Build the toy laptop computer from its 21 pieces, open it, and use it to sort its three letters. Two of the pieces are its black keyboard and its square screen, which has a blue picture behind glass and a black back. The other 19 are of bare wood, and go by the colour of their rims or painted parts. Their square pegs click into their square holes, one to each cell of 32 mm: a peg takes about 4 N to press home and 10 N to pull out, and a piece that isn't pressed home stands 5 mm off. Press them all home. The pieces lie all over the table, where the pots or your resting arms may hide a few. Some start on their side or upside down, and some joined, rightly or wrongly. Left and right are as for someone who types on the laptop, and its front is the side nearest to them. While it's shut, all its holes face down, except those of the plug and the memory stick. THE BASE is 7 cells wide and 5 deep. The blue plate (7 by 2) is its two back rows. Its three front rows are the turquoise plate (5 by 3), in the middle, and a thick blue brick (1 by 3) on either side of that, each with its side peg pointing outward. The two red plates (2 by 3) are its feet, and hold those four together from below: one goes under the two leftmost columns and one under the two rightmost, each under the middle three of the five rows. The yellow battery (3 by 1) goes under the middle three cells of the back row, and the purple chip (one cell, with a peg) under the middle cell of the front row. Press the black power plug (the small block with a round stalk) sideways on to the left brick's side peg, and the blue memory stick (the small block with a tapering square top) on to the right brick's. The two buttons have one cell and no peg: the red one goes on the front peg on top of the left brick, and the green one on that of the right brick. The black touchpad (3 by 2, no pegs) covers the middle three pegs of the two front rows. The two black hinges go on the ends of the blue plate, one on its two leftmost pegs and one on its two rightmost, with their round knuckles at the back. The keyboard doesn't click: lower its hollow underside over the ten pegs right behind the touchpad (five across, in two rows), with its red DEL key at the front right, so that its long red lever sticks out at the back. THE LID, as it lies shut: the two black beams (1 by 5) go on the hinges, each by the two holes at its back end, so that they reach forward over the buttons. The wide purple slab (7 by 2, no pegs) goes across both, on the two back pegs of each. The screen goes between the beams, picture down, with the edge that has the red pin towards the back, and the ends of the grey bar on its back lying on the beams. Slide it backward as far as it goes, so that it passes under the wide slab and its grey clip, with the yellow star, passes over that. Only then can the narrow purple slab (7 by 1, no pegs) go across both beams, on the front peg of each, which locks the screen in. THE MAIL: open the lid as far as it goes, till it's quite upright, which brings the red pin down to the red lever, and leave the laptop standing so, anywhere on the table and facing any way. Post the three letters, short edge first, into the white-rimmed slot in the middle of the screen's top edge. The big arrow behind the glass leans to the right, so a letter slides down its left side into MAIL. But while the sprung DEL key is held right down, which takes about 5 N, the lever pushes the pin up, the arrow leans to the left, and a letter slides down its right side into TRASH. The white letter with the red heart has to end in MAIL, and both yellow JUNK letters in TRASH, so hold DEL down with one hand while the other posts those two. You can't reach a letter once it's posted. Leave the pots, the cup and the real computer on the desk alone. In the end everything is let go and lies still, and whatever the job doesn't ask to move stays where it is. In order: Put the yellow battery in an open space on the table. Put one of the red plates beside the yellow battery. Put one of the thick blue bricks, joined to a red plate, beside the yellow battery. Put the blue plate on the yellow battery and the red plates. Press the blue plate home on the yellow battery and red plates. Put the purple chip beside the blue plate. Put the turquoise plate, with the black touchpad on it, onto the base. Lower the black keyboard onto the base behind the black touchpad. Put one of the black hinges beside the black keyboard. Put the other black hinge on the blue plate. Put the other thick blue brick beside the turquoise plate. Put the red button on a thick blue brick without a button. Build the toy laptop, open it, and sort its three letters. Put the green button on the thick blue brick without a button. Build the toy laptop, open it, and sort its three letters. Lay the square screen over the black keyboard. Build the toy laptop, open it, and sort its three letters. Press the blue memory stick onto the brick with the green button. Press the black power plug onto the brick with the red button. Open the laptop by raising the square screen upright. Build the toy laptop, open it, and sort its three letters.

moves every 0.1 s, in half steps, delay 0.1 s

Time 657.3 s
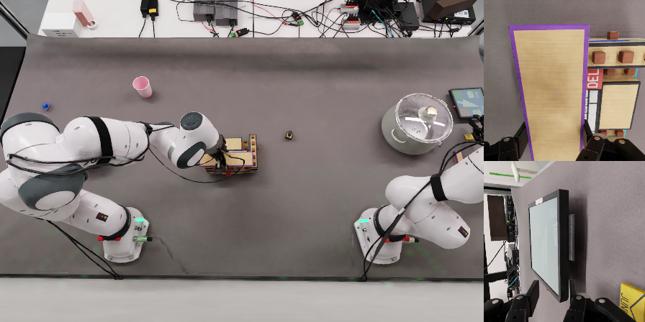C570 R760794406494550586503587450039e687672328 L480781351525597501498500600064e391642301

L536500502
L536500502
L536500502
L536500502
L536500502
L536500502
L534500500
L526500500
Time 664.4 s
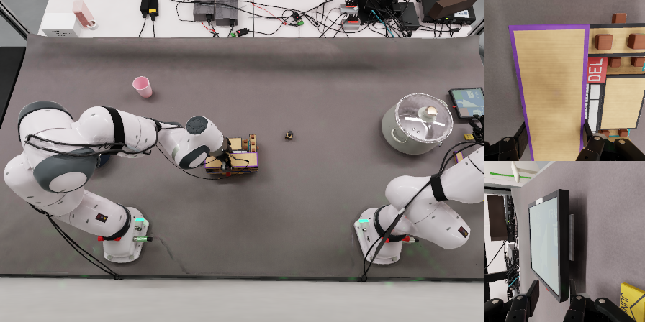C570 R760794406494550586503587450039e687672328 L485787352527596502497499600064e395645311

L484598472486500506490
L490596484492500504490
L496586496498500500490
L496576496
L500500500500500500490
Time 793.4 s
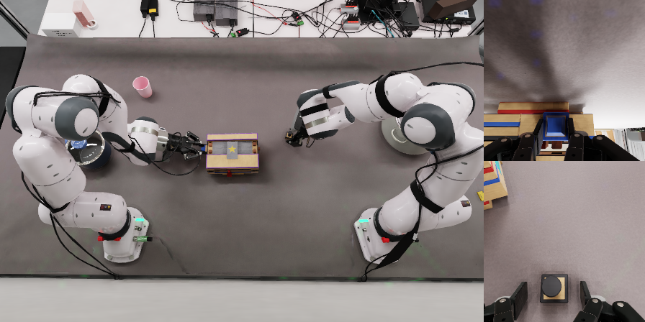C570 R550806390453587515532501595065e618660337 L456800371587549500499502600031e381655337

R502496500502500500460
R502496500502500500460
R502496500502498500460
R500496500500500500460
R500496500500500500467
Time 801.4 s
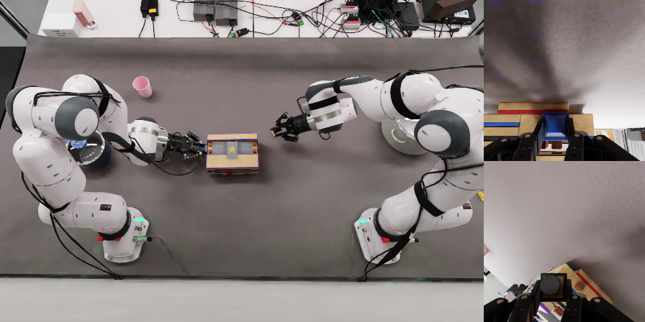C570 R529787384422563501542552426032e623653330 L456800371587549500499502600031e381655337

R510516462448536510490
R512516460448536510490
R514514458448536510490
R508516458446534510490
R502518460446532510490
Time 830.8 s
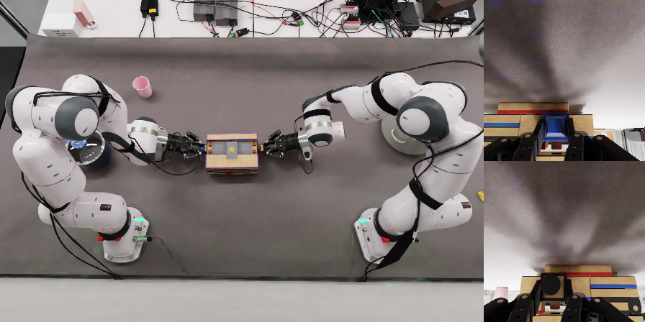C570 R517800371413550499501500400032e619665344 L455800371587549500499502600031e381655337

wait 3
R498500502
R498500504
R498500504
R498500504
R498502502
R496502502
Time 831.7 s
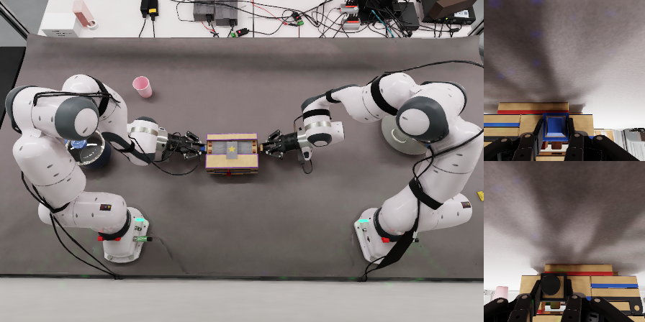C570 R516800372413550499501500400032e619665344 L455800371587549500499502600031e381655337

R496502502
R494502502
R494500500
R494500500
R494500500
R496500500
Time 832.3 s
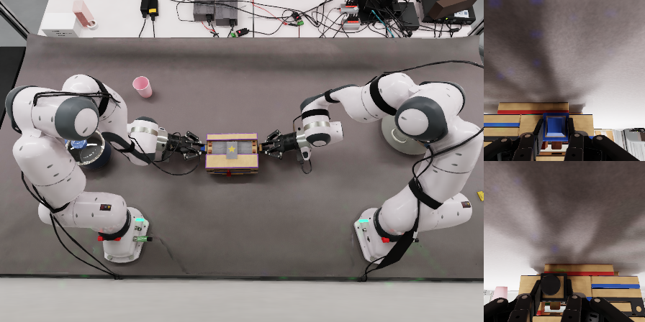C570 R515800372414550499501500400032e618666344 L455800371587549500499502600031e381655337

hold
R498500500
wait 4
R490500504 L504500500
R480498508 L508500502
R472498508 L514500502
R466498506 L518500502
R466498504 L522500502
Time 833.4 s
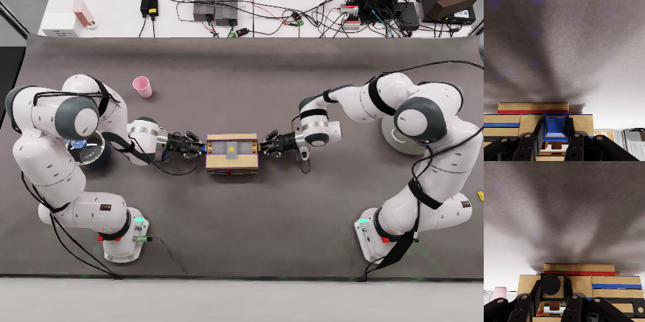C570 R513800372414551499501501400032e617666344 L455800371587549500499502600031e381655336

R468500500 L526500500
R468500498 L526500500
R468500498 L528500500
R468500498 L528500500
R468500498 L528500500
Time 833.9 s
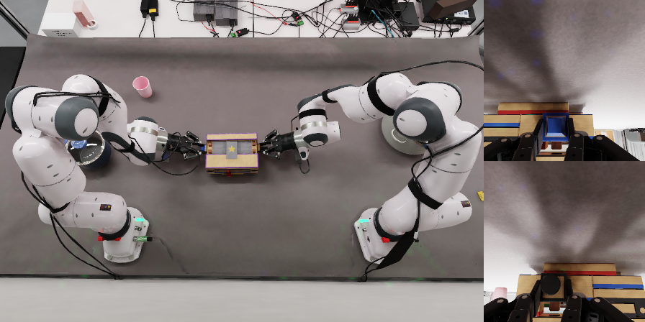C570 R513800372414551500501501400032e617666344 L455800371587549501499501600031e381655336

R476502494498500502490 L522500500
R482502494 L518500498
R488502492498498500490 L516500498
R494504490 L512500498
R498504490 L508500498
R500502494 L506500498
R502500498498498502490 L502500500
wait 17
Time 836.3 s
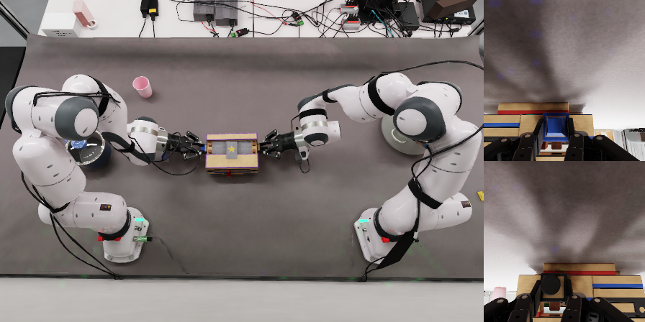C570 R513800372414550499502500400032e617666345 L455800371587549501499501600031e381655336

hold
R502500498500500500522 L502500500500500500522
R502500498500500500522 L502500500500500500522
R502500498500500500522 L502500500500500500522
R502500498500500500514 L508494498498502498513
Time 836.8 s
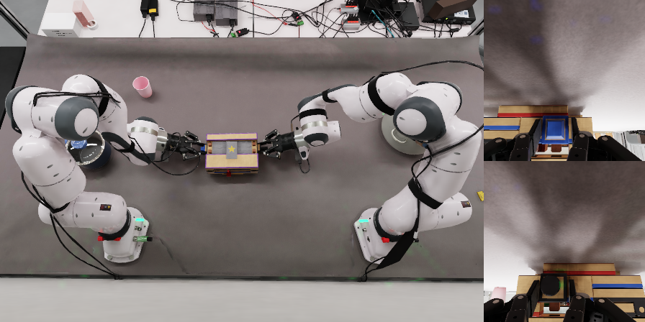C570 R513800372414550498502500400050e617666345 L453802372585552501498501600052e381655336

L518488494498502494500
R502496502 L520486494498502492500
R502496502 L520486494498502492500
R502496502 L520486494498502492500
R502496502 L520486494498502492500
R502496502 L520486494498502492500
R502496502 L520486494498502492500
R502496502 L516490496498502494500
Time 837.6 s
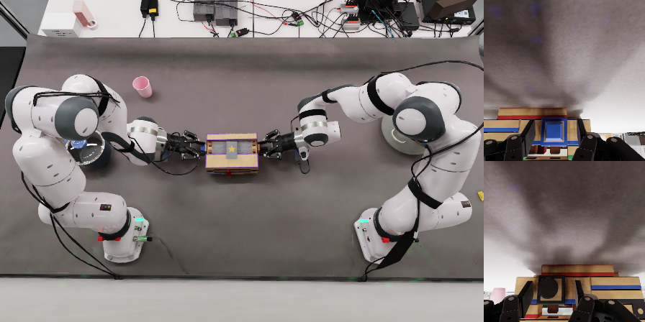C570 R513801371414550498502499400053e618666344 L454801372586551501498501600053e381655336

R522480498504500496500 L498474498502502498500
R540464494508500494500 L480458504506500502500
R550430504512498496500 L468430514512500502500
R552400514518498496500 L458402522516502502500
R532376522516498496500 L460384524516506504516
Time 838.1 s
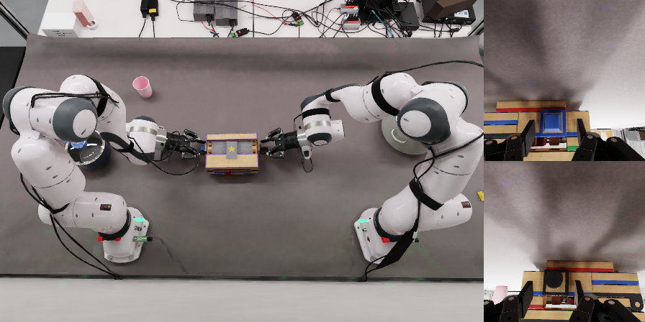C570 R518795374414551500502504400053e619661339 L453797373587550502499498600053e381652332

R512364524512498492500 L466378524516512508516
R492386506502500482500 L482394514514518516514
R482414492494502470500 L494412506512524522500
R480450484492504460500 L508434500510530528500
R480472486492506454500 L516452500510534532500
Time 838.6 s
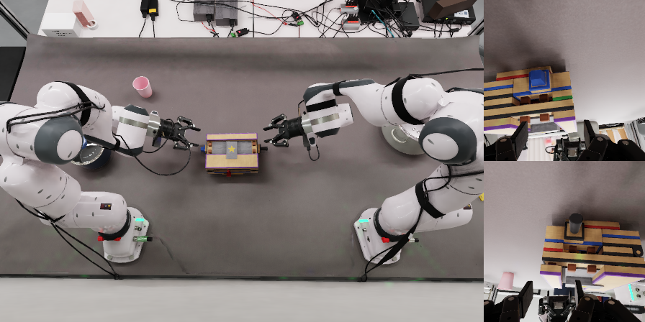C570 R518776376420560500504505400053e621650324 L451780376583556494513491599068e380645317

R472478500496506458460 L526462510512536532500
R466474514498508462460 L532466518514538532500
R454466528502508468460 L534470524514540528500
R446462538504508474465 L536470528514540526500
R438466542504508476480 L538472530514542524500
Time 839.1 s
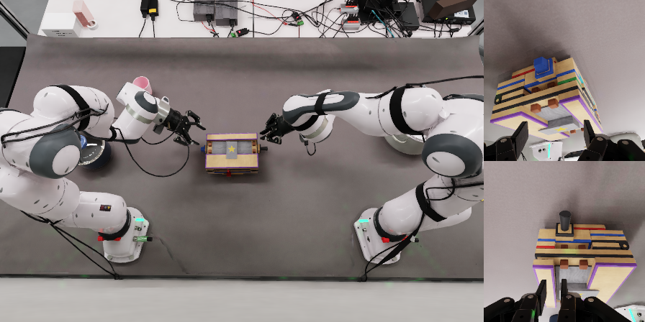C570 R514773376439579497504500400011e617648318 L455775375567570478540490591068e382643312

R430474542502508476490 L540476530512544520500
R438502528500506474500 L546480528508546516500
R444530510496504472500 L548484528504548514500
R458550500496502474500 L550490530500548512500
R470556496498502478500 L552494530498548510500
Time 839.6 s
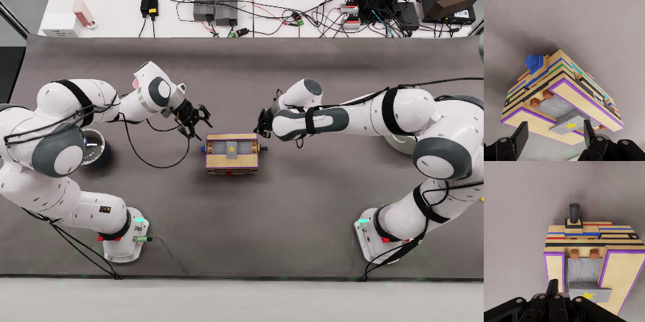C570 R508773378456590499502500400000e612650318 L460770376549580464567492574068e384645316

R472540504500500488500 L552496532496550508500
R472522510 L552498530494550506500
R472506514 L552500530494550502500
R472498514 L552502530492550502500
R472496510 L550506530490550498500
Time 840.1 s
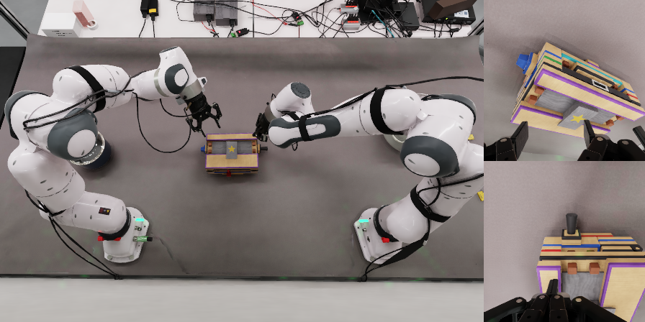C570 R508778378462592499502499400000e608652320 L467769377531580449587498549068e388651328

R472498508 L548510528488552496500
R474500506 L542516520486552494500
R480504504 L534522512484552494500
R482504504 L522520504486544496500
R482504504 L514516502488534496500
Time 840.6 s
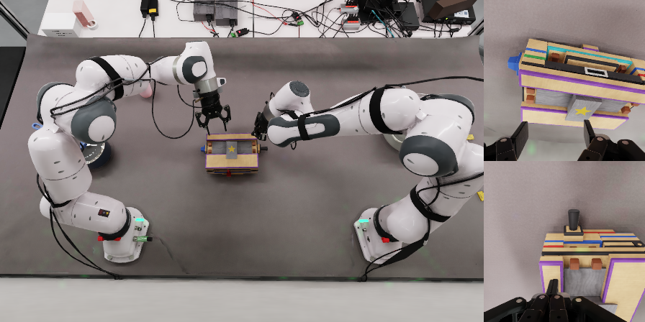C570 R507777379462592499502500400000e608652320 L471771376513574434598500519068e393661340

R482502504 L508510502492526498500
R482502504 L504504502496522498500
R482502504 L502500506498518498500
R482502504 L502498504500516498500
R482502504 L500500502500516498500
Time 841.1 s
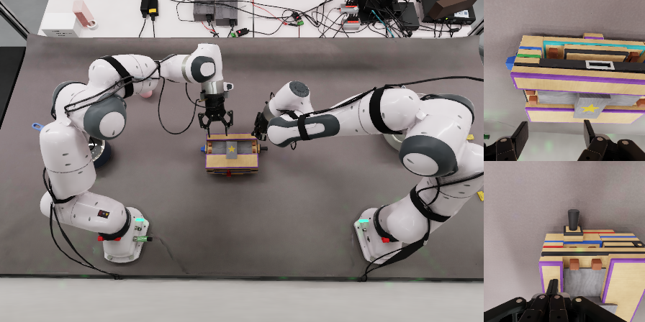C570 R506777379462592499502500400000e608652320 L471772373505570429600501507068e396666345

R484502504 L502500506500512498500
R490502504 L504502510500510498500
R494502504 L508502514502506498500
L508504516502506498500
L508504516
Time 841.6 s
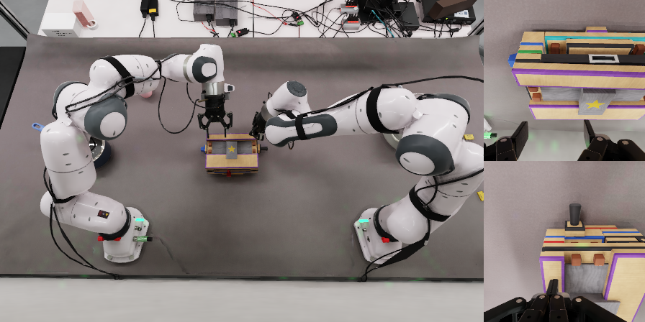C570 R504778379461592499502499400000e607653321 L470772372502569428600501504068e397667345

L508504516
L510502516
L510502516
L510502512
L508502510
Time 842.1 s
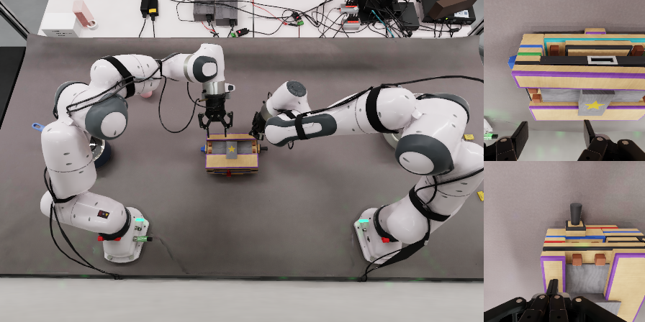C570 R504778379461592499502499400000e607653321 L470772373502570428600501503068e397667345

L506502510
L504502510
L504502510
L504502508
L504502508
L504502508
L506500508
L506500508
L506500508
L504502508
L504502506
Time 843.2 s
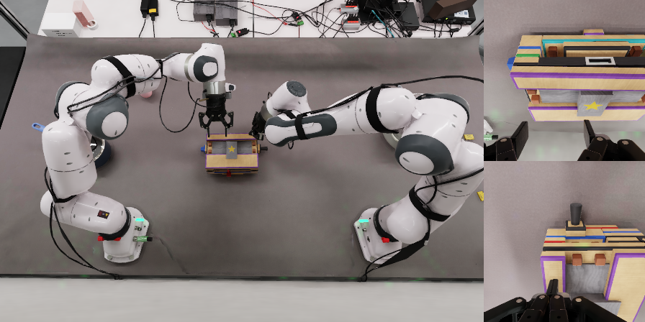C570 R504777379461592499502500400000e607653321 L470773373501570428600501502068e397668346

L504502506
L504500506
L504500506
L504500506
L504500506
R504500498 L504500506
R504500498 L504500506
R504502498 L502500504
R504502498
R504502498
R504502498
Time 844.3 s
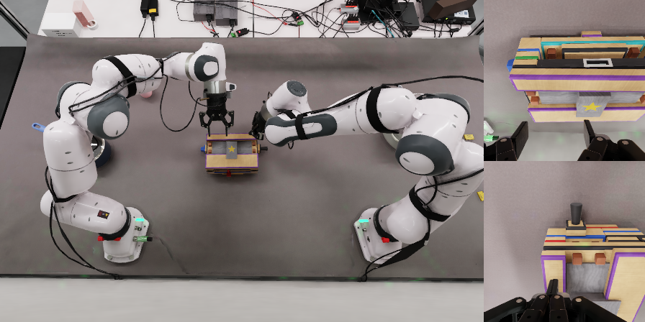C570 R504778379461592499502500400000e607653321 L471773374501570429600500502068e397668346

hold
R504514496
R506526494
R504526498
R498526502
R494522506
R490522508
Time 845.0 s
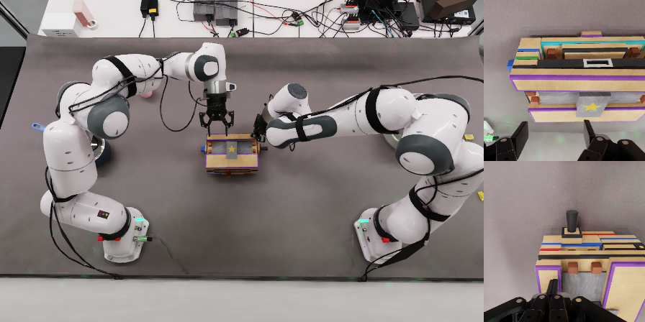C570 R506780378462593499501499400000e607653321 L471773374501570429600500502068e397668346

R490532506
R490540502498500502500
R490546504
R488548506
R486542508500500504500
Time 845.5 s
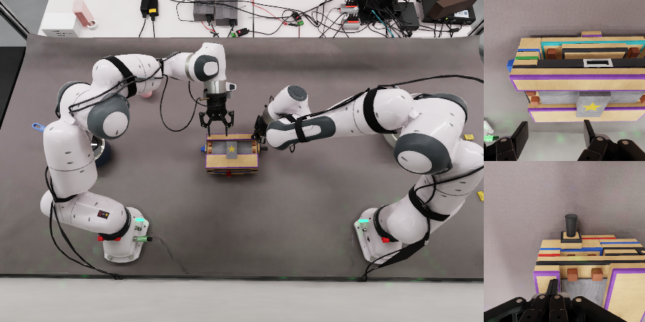C570 R507783378463593498501499400000e606654322 L471773374501570429600500502068e397668346

R484538512502500504500
R482538512
R484536512
R484536510
R484536510
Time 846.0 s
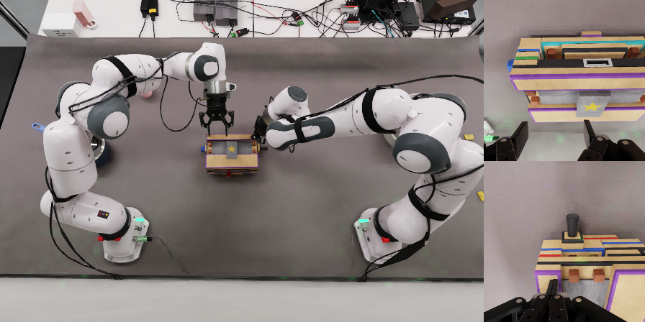C570 R507783378462593499501499400001e606654322 L471773374501570429600500502068e397668346

R482516514504498504500
R480496516504498506500
R484498512
R488500506500498502500
R488502504
R488502504
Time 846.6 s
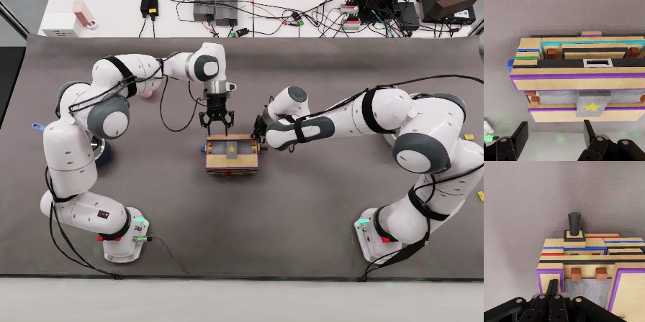C570 R506783379462592500500500400001e606654322 L471773374501570429600500502068e397668346

R488502504
R488502504
R488502504
R488502506
R490502504
R492504504
R494506502
R494506502
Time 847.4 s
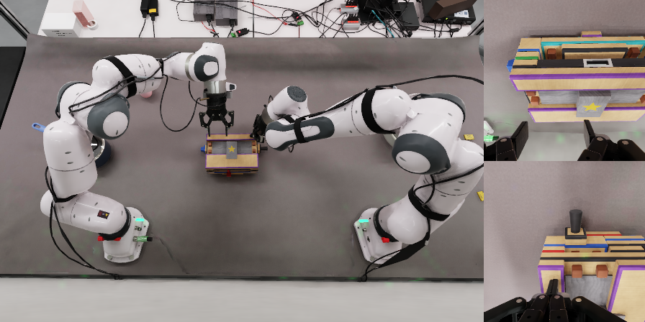C570 R505782379461592501501501400001e605655322 L471773374501570429600500502068e397668346

R494506502
R494506502
R494506502
R494506500
R496504500
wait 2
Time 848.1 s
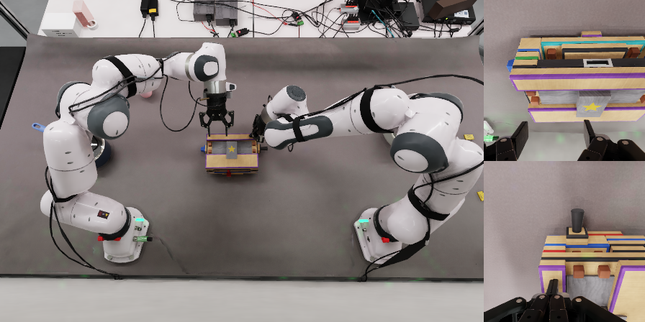C570 R505783379461592500501500400000e605655323 L471773374501570429600500502068e397668346

hold
hold
R508472502504500502500
R516442508506502504500
R522418510510502504500
R544406512510504504500 L520504510500498498500
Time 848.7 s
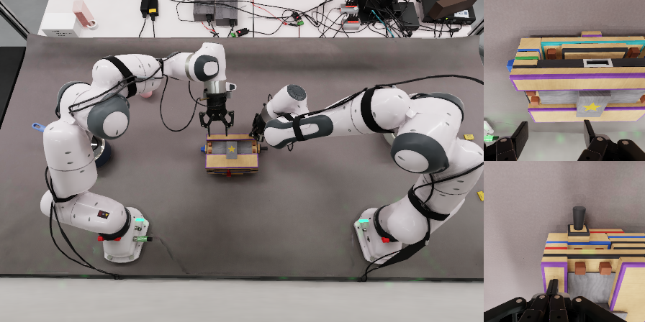C570 R504779381460591501501502400001e606654321 L471773374501570429600500502068e398669347

R566404510508506500500 L538506520502498496500
R578422504504506498500 L548508526
R594436508502508498500 L554514512
R604448514502508498500 L556518496498500502500
R608456518502508498500 L554520482496500506500
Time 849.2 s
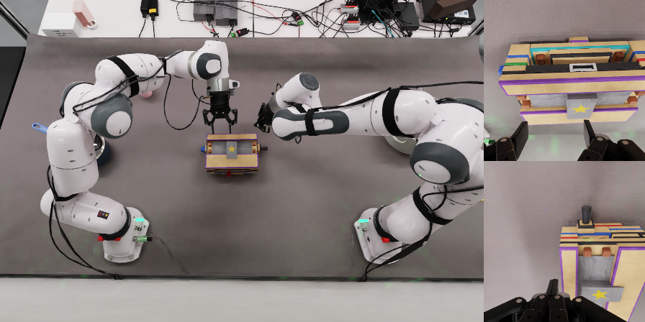C570 R512765385458591505498504400000e613648313 L476773376503571429600497501068e399671348

R612460522502510500540 L546518476496500506500
R612462522502510500540 L538516476498498508500
R612464522502510500540 L532512476500498508500
R588474512502506498533 L522508484500498506500
R588474512502506500521 L518506492
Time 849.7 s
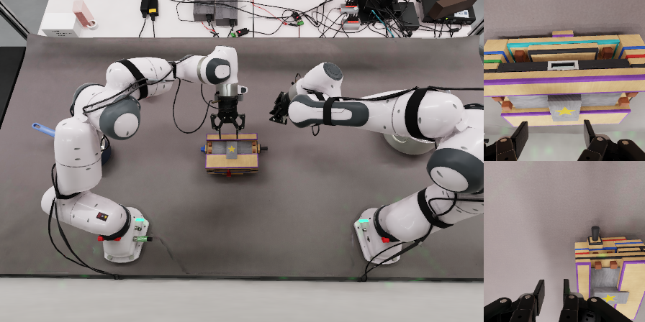C570 R528759392457590507492504400038e621644307 L482775371500569428600499500068e403674349

R592476514502508500509 L516506500502496504500
R602474520502508500500 L516506504502494502500
R588478514502508500500 L514508504502494502500
R590478514502508500500 L514508502502494502500
R588478512502508500500 L514508502502494502500
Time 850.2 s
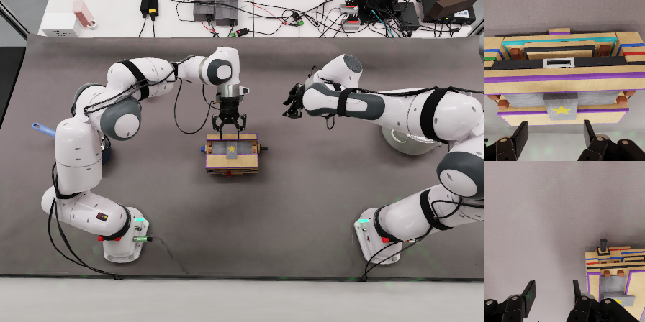C570 R540755397456589509489504401047e625642303 L483775371500569428600499499068e404674349

R588480512500508500500 L514508502502494502500
R584482510500506500500 L514508502502494502500
R566486502 L514508502502494502500
R558492498 L512508502
R552498494 L510506500
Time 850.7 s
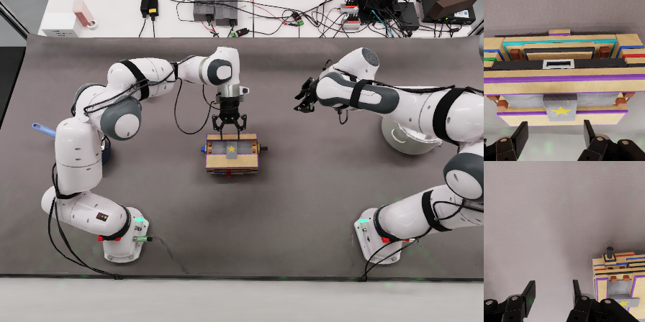C570 R550752401455589510486504401047e628642301 L484776371501570429600500501068e404674349

R550502494500504500500 L508504498
R548502494 L506502500
R548502494 L504500500
R546500494 L504500500
R544498492498502498500 L504500500
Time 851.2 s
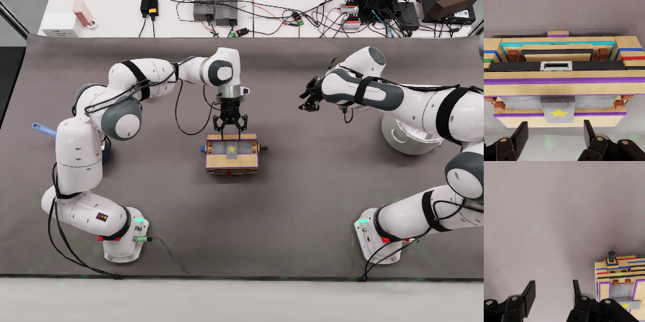C570 R555753403454588510485503401047e629642300 L484776371501570429600500501068e404675349

R542498492 L504500500
R538498492 L504500500
R532496492
R526496490
R524496490
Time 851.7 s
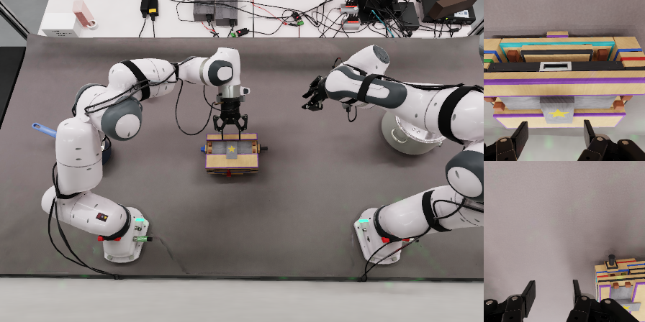C570 R557753403454588509485502401047e629641300 L484776371501570429600500502068e404675349

R524496490
R524496490
R524496490
R524496490
R522496488
R516498488
R508500490
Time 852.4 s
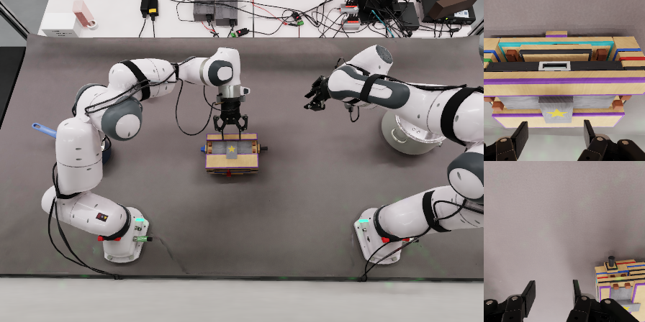C570 R560752403454588509485502401047e630641299 L485776371501570429600500502068e404675349

R502502494
R500504496
R498504500
R500502502
hold
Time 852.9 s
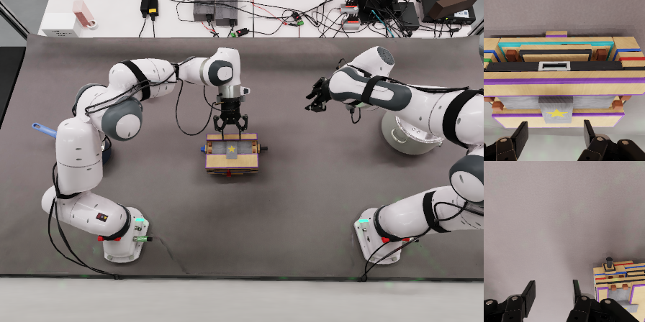C570 R560752401455589509485502401047e631641297 L485776371501570429600500502068e404675349

hold
R526492512502504500500 L496504492500502502500
R554482520504506502500 L492510482498502502500
R578474528504510502500 L488516474496504504500
R572474522504508502500 L486516472496502504500
R576476518502508504500 L486518472
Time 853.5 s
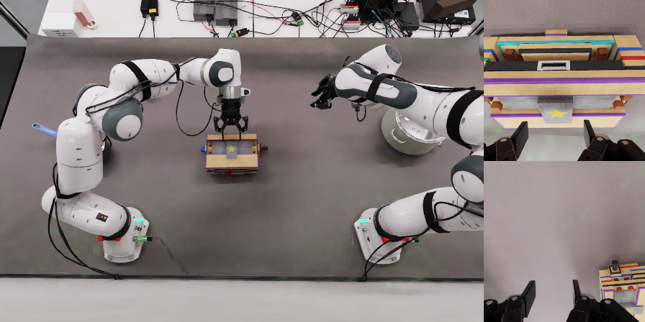C570 R569750405455588512481504402047e632641296 L485777370500569428600501501068e405675349

R578478514502506504500 L488518474
R586482514502508504500 L490518476
R572486512500506504500 L492514480
R574486510500506504500 L492514480
R578486508500506504500 L492514478
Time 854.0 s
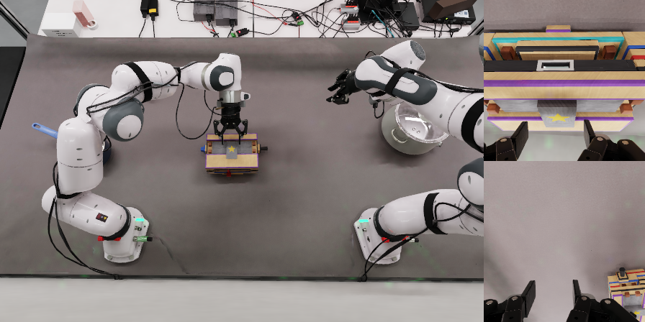C570 R584747408454588515477505403047e635640292 L484780367499569427600502501068e405675348

R586486508502508506500 L492516476
R574488506502506504500 L492514478
R576488504502506504500 L492514478
R578486504502508506500 L492512478
R586486506500508506500 L492514478
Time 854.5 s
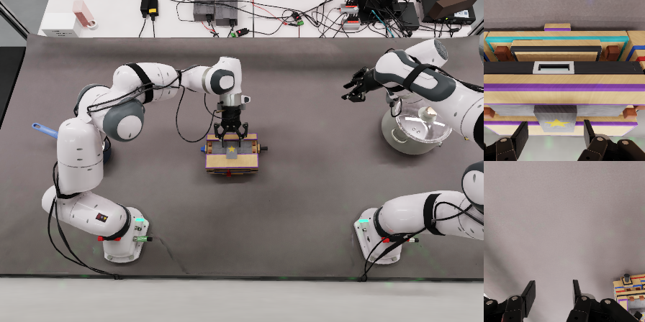C570 R599745410453587518473505404047e637640289 L484782365499569427600502501068e405675348

R574488506500506504500 L492512480
R576490506500506504500 L492510480502502500500
R580490508502506504500 L492510482
R588490508502506504500 L492510482
R576490508502506502500 L492510482
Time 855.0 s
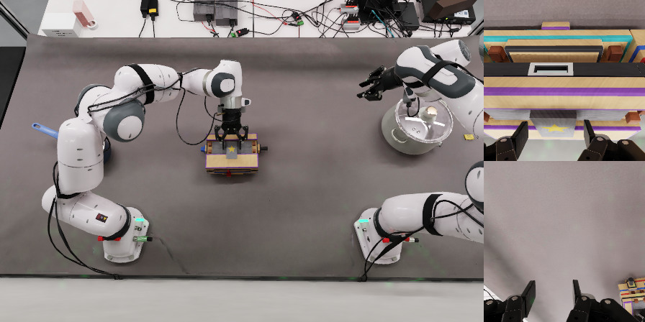C570 R614743411452585521469505405047e639640287 L485784363499569427600503501068e406675348

R580490508500506502500 L492508484502500498500
R582488510500506502500 L492508486
R592488512500506502500 L494506488
R580490514 L492504488502502498500
R584492514500504500500 L492502490
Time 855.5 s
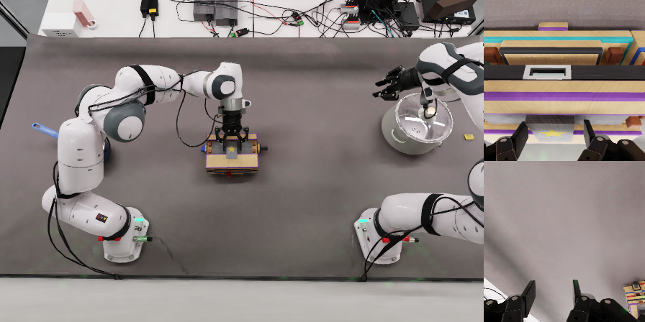C570 R629742411451584524464506407047e640640286 L485786363500569428600502502068e406675348

R588494514500504500500 L492502490
R598498516498506498500 L494502490504502498500
R588502516 L492502490
R592506518496504496500 L492500488
R596510518496504496500 L488500488
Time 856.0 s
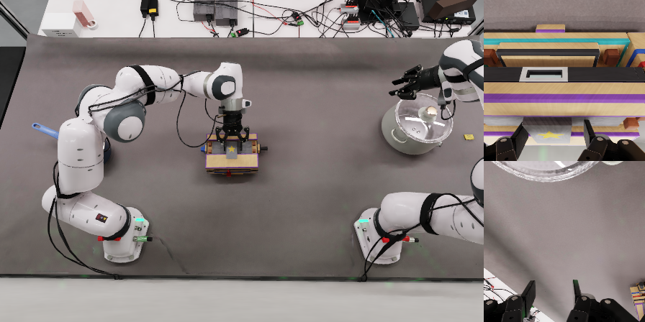C570 R643739411450582528460507409047e642640286 L486786363500570429600502502068e406675348

R606512520494504496500 L488498488
R594514518494502496500 L488498488
R598516518494502496500 L488498488
R600518516494504496500 L488498488
R610518516494504496500 L488496490
